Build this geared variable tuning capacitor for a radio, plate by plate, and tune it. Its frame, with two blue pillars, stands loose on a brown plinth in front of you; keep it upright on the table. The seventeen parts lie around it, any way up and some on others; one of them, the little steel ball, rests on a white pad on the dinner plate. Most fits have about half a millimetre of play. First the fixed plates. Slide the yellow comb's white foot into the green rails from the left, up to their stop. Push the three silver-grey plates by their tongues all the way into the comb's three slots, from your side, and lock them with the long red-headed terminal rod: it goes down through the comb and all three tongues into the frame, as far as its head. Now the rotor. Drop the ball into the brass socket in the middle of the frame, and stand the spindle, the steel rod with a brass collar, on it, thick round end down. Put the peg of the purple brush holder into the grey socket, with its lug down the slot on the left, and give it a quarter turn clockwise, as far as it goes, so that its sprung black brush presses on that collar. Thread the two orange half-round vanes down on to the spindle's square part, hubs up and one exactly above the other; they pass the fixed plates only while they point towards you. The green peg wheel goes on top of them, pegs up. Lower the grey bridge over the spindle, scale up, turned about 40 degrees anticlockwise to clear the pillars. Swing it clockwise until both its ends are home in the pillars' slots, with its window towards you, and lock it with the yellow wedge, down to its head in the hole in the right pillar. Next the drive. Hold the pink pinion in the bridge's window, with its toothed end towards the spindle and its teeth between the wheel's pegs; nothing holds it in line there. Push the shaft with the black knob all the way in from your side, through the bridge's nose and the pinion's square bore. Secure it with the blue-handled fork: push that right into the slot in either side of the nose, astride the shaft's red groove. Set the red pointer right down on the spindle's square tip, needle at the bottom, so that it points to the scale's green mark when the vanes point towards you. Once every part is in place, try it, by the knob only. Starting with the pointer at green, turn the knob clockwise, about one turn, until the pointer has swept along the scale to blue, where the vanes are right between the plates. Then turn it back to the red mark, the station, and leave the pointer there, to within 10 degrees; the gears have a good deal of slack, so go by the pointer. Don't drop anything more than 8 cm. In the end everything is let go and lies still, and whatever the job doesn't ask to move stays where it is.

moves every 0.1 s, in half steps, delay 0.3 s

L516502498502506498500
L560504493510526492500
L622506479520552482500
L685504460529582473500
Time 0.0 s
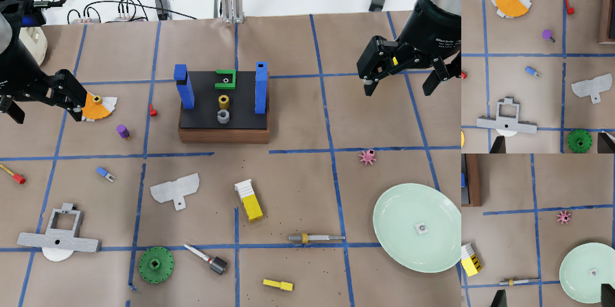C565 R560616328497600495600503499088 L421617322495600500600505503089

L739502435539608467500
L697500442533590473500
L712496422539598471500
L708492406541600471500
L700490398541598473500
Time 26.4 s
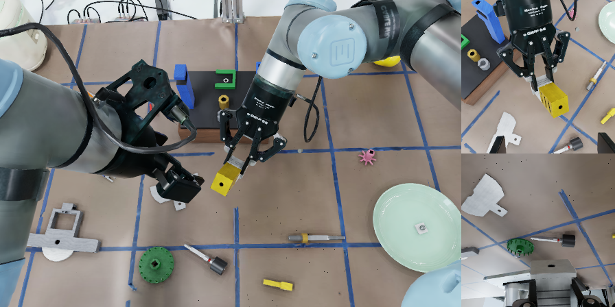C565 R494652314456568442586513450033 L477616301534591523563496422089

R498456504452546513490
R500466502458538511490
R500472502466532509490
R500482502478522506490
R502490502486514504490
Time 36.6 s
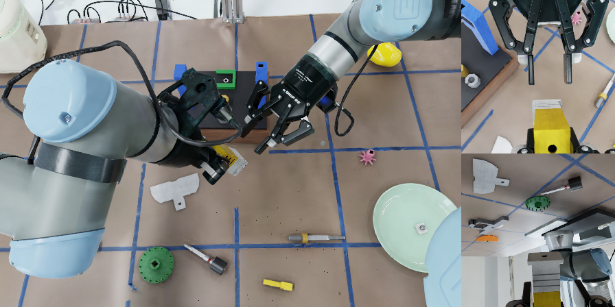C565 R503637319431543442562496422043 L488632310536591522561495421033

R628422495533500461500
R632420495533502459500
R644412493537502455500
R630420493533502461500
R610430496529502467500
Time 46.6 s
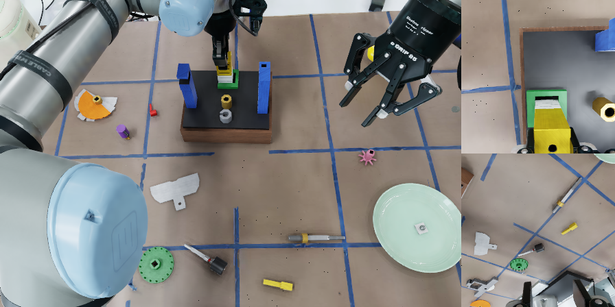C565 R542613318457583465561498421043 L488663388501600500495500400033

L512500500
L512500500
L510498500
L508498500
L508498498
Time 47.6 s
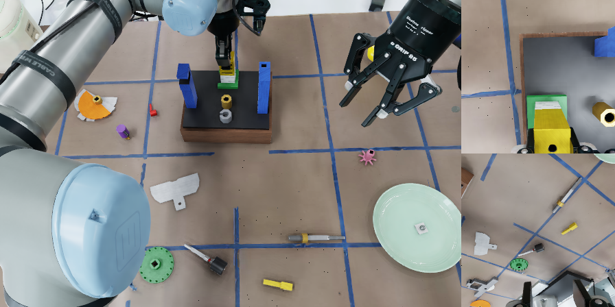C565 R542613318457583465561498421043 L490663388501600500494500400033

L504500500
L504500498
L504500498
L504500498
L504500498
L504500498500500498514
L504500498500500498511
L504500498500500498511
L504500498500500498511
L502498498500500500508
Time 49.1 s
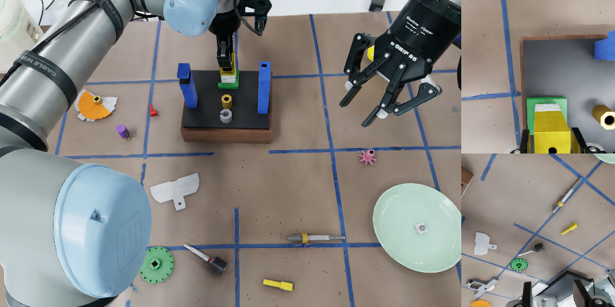C565 R542613318457583465561498421043 L491663388502600500494500400044

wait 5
L500494502
L500486502
L498462502
L496440502
L468418499500488500500
L442404497500478500500
L406398494500462500500
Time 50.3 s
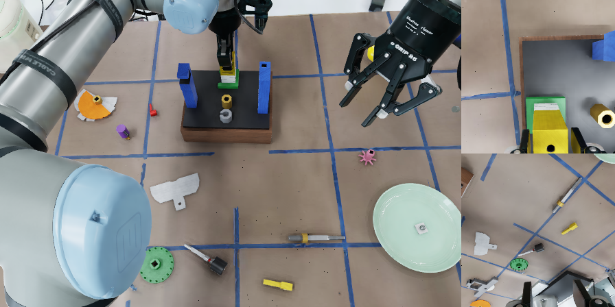C565 R542613318457583465561498421043 L491662388502600500494500400044

L378396493500452500500
L386412490500454500500
L402432490500460500500
L434456493500472500500
L460474497500484500500
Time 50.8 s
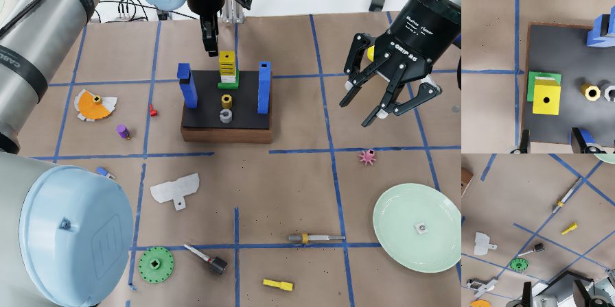C565 R542613318457583465561498421043 L481648387502600500508500400044

L478486498500492500500
L488494500
L494498500
hold
hold
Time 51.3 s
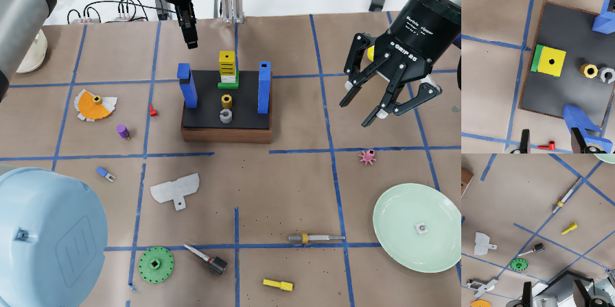C565 R542613318457583465561498421043 L471641386502600500521500402044

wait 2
L478512506500494500500
L418544520500482500500
L333590532500464500500
L241640533500446502500
L272622525500452502500
L220650504500442502500
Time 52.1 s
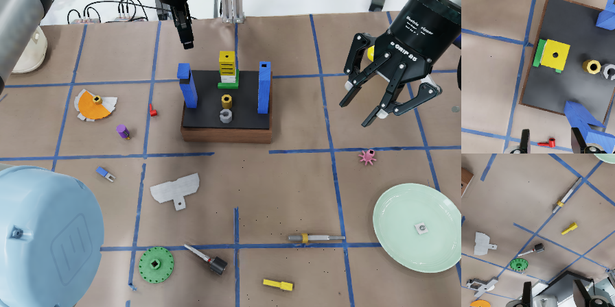C565 R542613318457583465561498421043 L467643387502600500525500403044

L292612494500456500500
L251634471500448500500
L313600472500460500500
L285616450500454500500
L289614434500452500500
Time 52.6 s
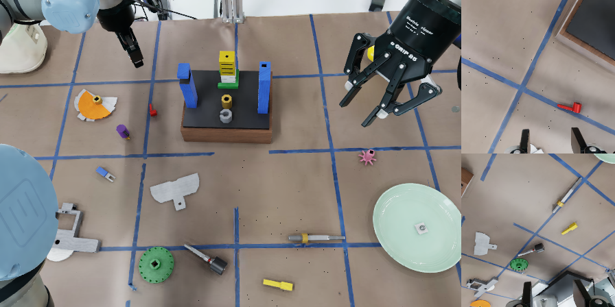C565 R542613318457583465561498421043 L431662390501600500549500413044

L315600434500458500500
L367572447500468500500
L417544466500480500500
L458524481500490500500
L480512492
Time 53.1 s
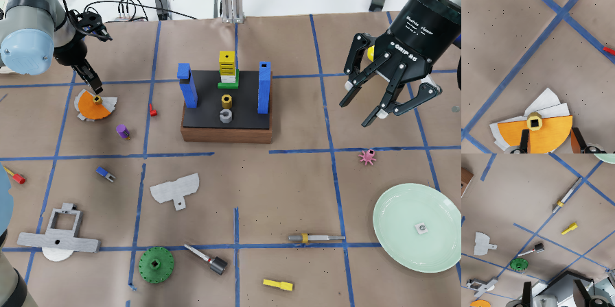C565 R542613318457583465561498421043 L400679383501600500568500427044

L492504496
hold
hold
hold
hold
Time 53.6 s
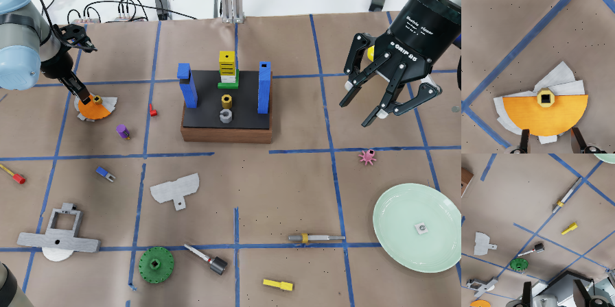C565 R542613318457583465561498421043 L392683380501600500573500431044

hold
L506508508500500500494
L512516514500500500494
L516522520500500502494
L514522518
L514524518
L512524516
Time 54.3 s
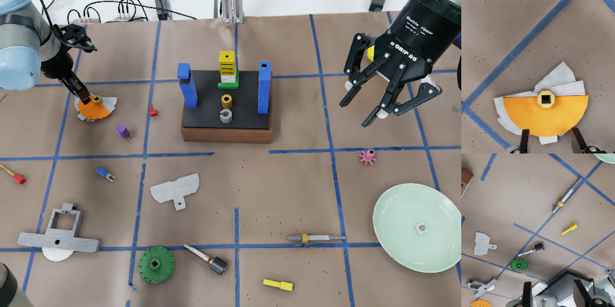C565 R542613318457583465561498421043 L392683380501600500573500431042

L512524516
L512524516
L512524516
L512522514
L510518512
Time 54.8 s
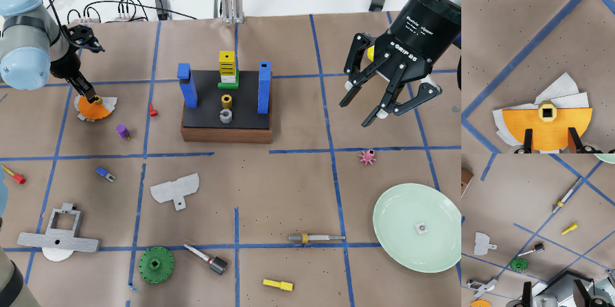C565 R542613318457583465561498421043 L395687383500600500573500431038

L506518508
L504518506
L502518504
L502518504
L502518504
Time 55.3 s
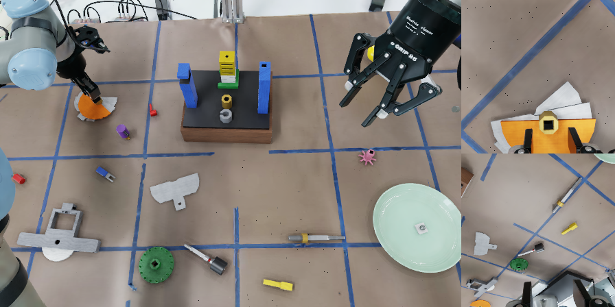C565 R542613318457583465561498421043 L396689385500600500573500431038

L502518502
L502516502
L502514502
L502514500
L502514500
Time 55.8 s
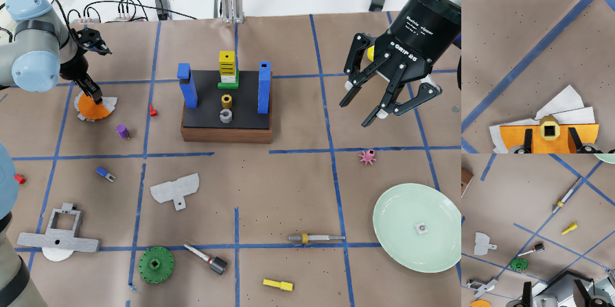C565 R542613318457583465561498421043 L396691385500600500573500431038

L500512500
L500512500
L500514500
L500514498
L500514498
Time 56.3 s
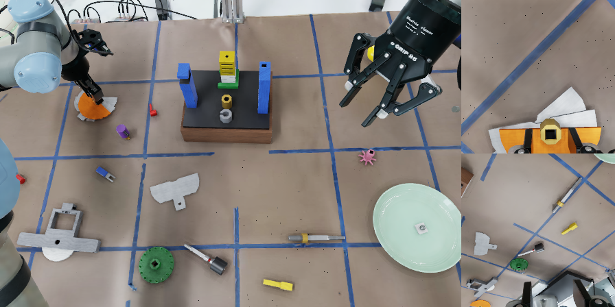C565 R542613318457583465561498421043 L396692385500600501573501431038

L500514498
L500514498
L500514498
L500512498
L500510498
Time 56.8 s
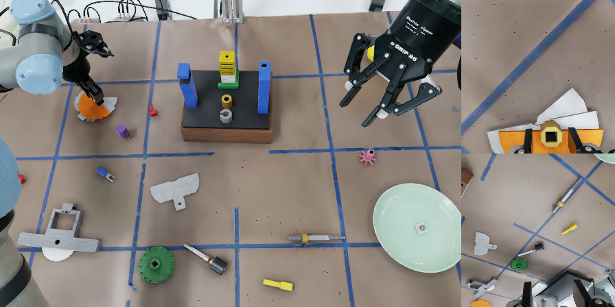C565 R542613318457583465561498421043 L396694385500600501573501431038

L500508498
L500508498
L500506500
L500506500
hold
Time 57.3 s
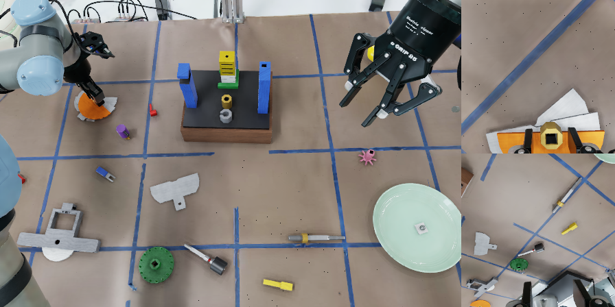C565 R542613318457583465561498421043 L396695385500600501573501431038

hold
hold
hold
hold
L500496502
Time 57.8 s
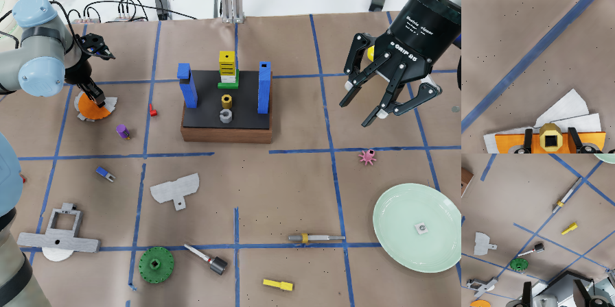C565 R542613318457583465561498421043 L396696385500600500573500431038

hold
L502498500500500500473
L502498500500500500473
L502498500500500500473
hold
L500498500500500500483
L500498500500500500488
L498490500500500500488
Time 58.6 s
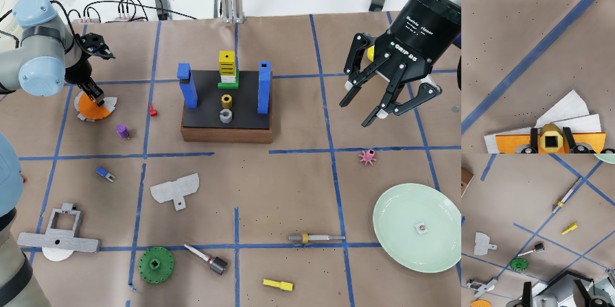C565 R542613318457583465561498421043 L397696385500600500573500431025

L498484500500500500488
L498462500
L498444500
L500440500
L500442500
L500458500
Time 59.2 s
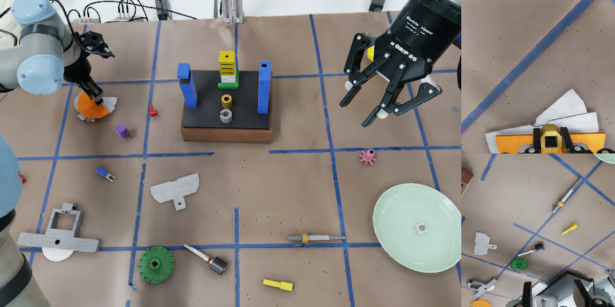C565 R542613318457583465561498421043 L397693385500600500573500431022

L500472500
L500484500
L500492500
hold
hold
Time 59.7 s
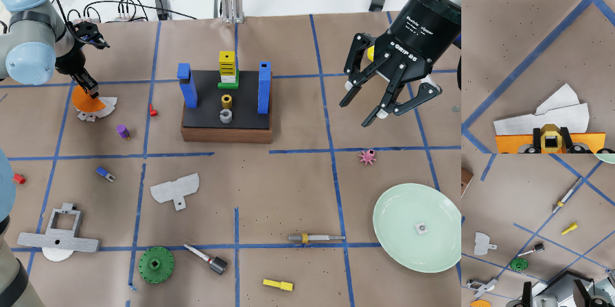C565 R542613318457583465561498421043 L397686385500600500573500431022

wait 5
L500504500
L500504498
L500504498
L500504498
hold
hold
hold
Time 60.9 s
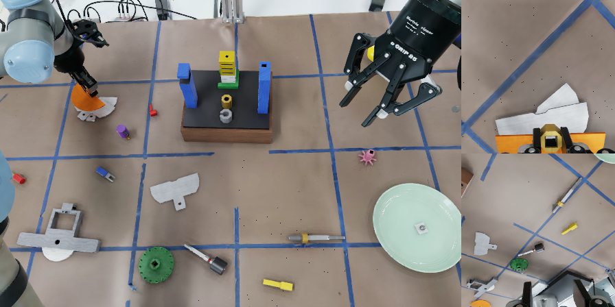C565 R542613318457583465561498421043 L397685385500600500573500431022

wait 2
L486500486500492500490
L453504449500468500490
L412510396500438500490
L381512340502408500490
L370518301502388500490
L380522288502386500490
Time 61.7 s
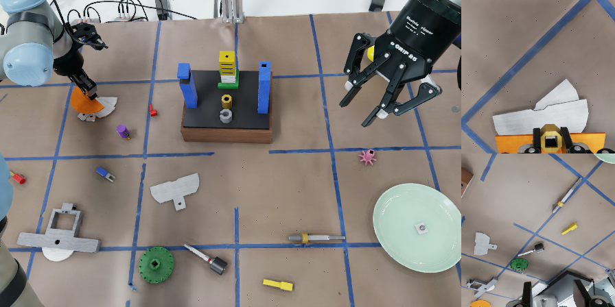C565 R542613318457583465561498421043 L395686383500600499576500435022

L408518318500404500490
L441512371500434500490
L466506421500460500490
L483502458500478500490
L492500480502490500490
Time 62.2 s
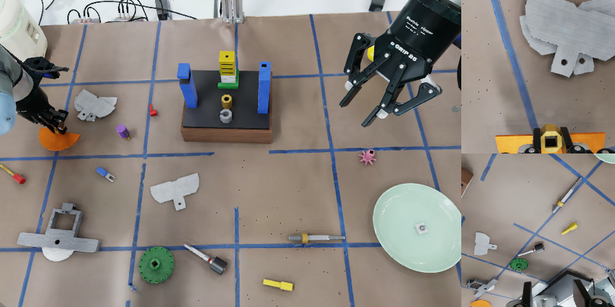C565 R542613318457583465561498421043 L377689356500600500598500480022

L496498492
L498496498
L498496500
L500496502
hold
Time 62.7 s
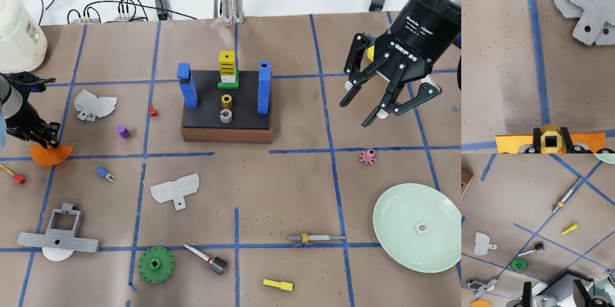C565 R542613318457583465561498421043 L374690349500600500600500493022

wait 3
L500502502
L500504502
L500508500
L500510500
L500510500
L500510500
L500510498
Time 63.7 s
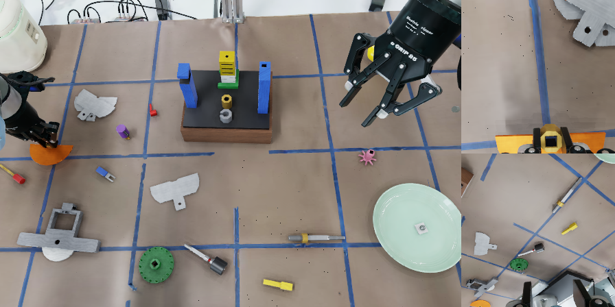C565 R542613318457583465561498421043 L374690349500600500600500494022

L500510498
L500510498
L500512498
L500512496
L500514496
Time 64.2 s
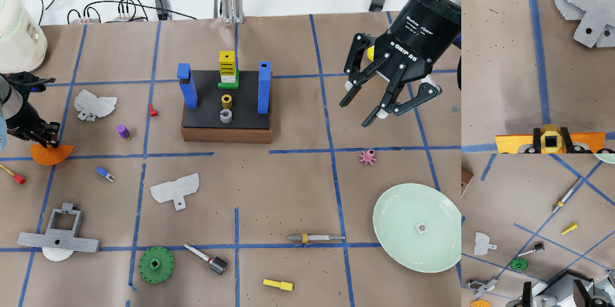C565 R542613318457583465561498421043 L374691349500600501600500494022

L500514496
L500512496
L500512498
L500510498
L500512498
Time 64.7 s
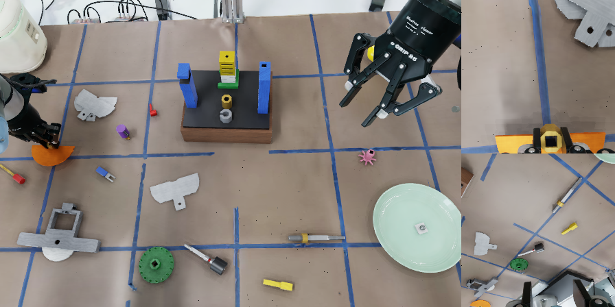C565 R542613318457583465561498421043 L374692349500600501600500494022

L500512496
L500512496
L500512496
L500512496
L500512498
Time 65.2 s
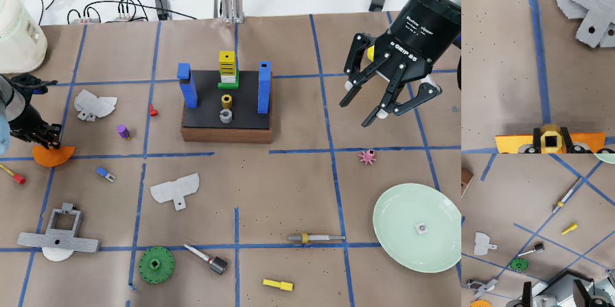C565 R542613318457583465561498421043 L374693349500600501600500493022

L500512498
L500512498
L500512496
L500512496
L500512496
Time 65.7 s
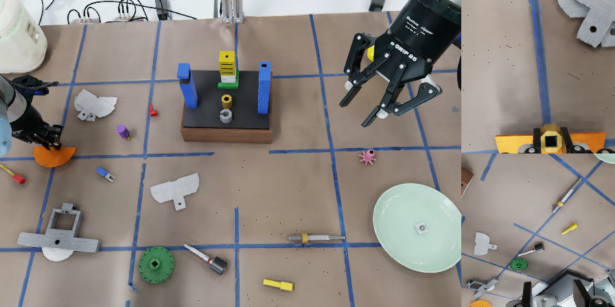C565 R542613318457583465561498421043 L374694349500600501600500493022

L500512496
L500512496
L500512496
L500512496
L500512496
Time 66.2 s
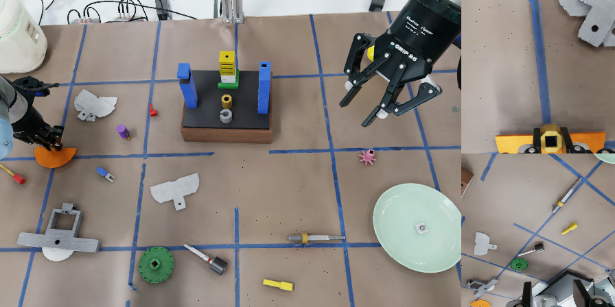C565 R542613318457583465561498421043 L374695349500600501600500493022

L500512496
L500512498
L500510498
L500508498
L500506496
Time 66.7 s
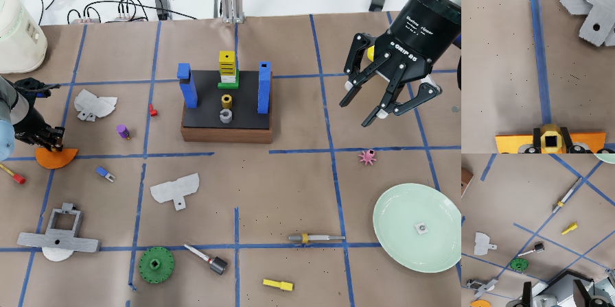C565 R542613318457583465561498421043 L374696349500600501600500493022

L500506496
L500504496
L500504498
L500504498
L500500500
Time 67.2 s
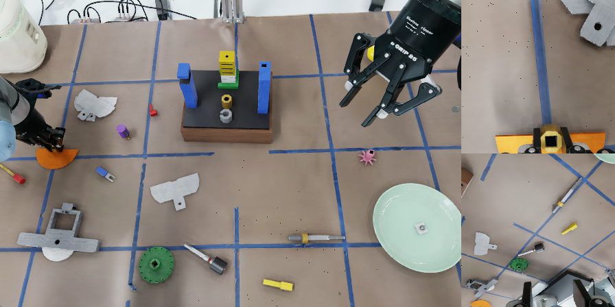C565 R542613318457583465561498421043 L374697349500600501600500493022

hold
L500498500
L500496500
L502494500
L500494500
L500494500500500500515
L500494502500500500515
L500494502502500500515
L500494502502500500515
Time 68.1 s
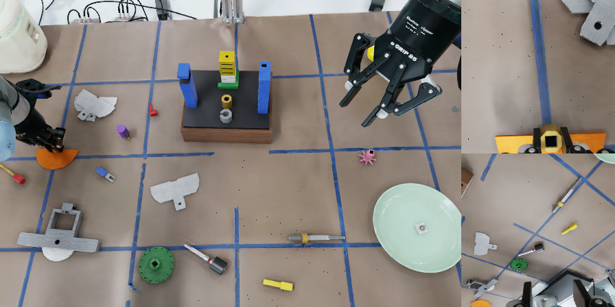C565 R542613318457583465561498421043 L374697349500600500600500494022

L500494502502500500512
L500496502
hold
hold
hold
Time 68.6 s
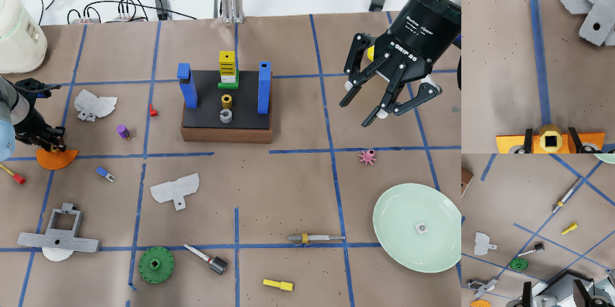C565 R542613318457583465561498421043 L374697349500600501600500494037

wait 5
L500492500
L500482500
L500464500
L500446500
L510430514500494500500
L520420524500488500500
L547410551500472500500
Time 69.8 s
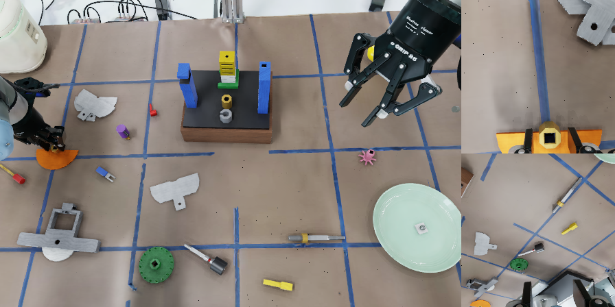C565 R542613318457583465561498421043 L374695349501600501600500494037

L570404573500460500500
L570420573500458500500
L561436565500462500500
L551456551500468500500
L543470543500472500500
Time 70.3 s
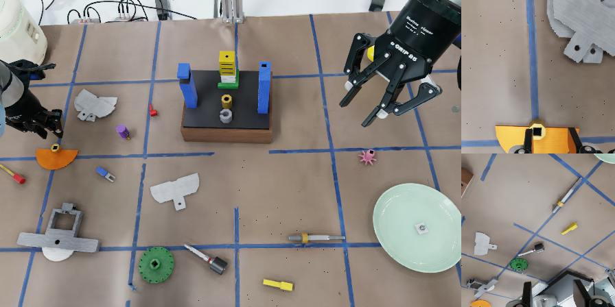C565 R542613318457583465561498421043 L379683354501600500600499503037

L537476537500474500500
L531480531500478500500
L529490531500472500500
L529500531500468500500
L529508531500464500500
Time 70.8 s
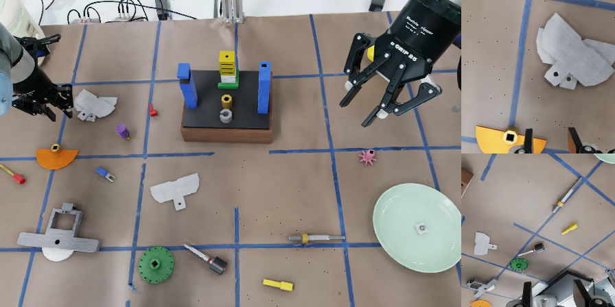C565 R542613318457583465561498421043 L386676362500600501598499520037

L531514531500460500500
L531518531500458500500
L531518531500458500500
L529520531500458500500
L529520529500458500500
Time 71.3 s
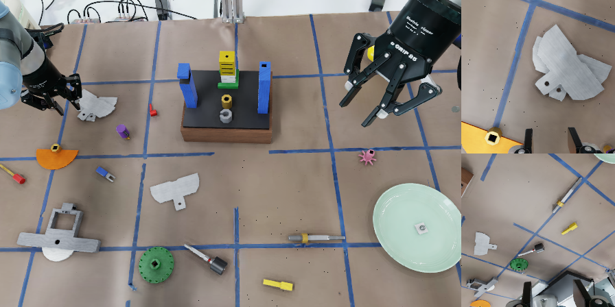C565 R542613318457583465561498421043 L391676366500600501593499537037

L527518529500460500500
L522516524500466500500
L520514524500470500500
L518514522500472500500
L518512520500474500500
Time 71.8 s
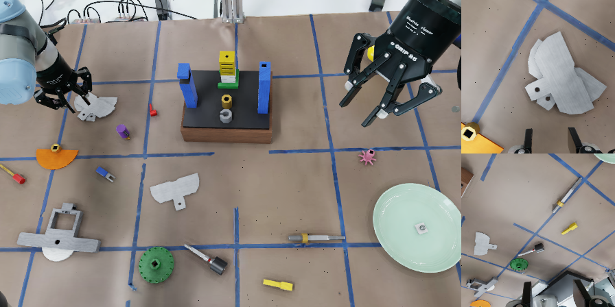C565 R542613318457583465561498421043 L395679370500600501583499556037

L516512520500476500500
L516510518500478500500
L512510516500480500500
L512508514500482500500
L510508514500484500500
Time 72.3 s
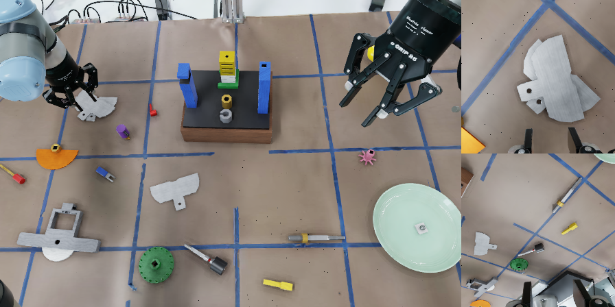C565 R542613318457583465561498421043 L398681373500600500574499567037

L510508512500484500500
L510506512500486500500
L510506510500488500500
L508506510500488500500
L508506510500490500500
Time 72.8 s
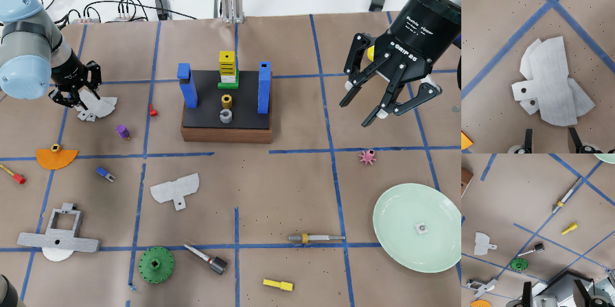C565 R542613318457583465561498421043 L400683375500600500567500574037

L506504508500490500500
L506504508500492500500
L506504508500492500500
L506504508500492500500
L506504508500492500500
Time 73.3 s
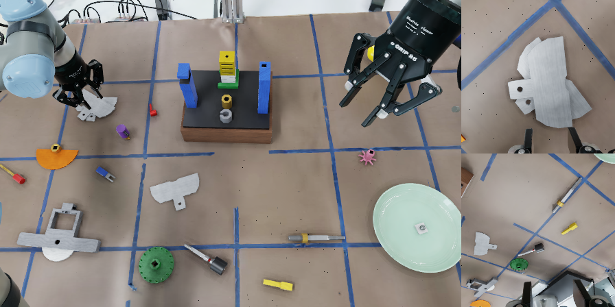C565 R542613318457583465561498421043 L401683376500600500563500578037

L506504506500492500500
L506504506500492500500
L506504506500492500500
L506504508500492500500
L506504508500492500500
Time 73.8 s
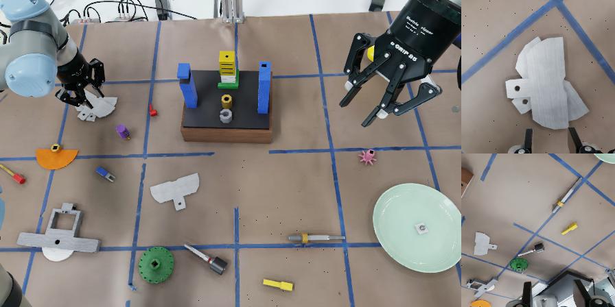C565 R542613318457583465561498421043 L401684377500600500559500580037

L504502506500494500500
L504502504
L502500504
hold
hold
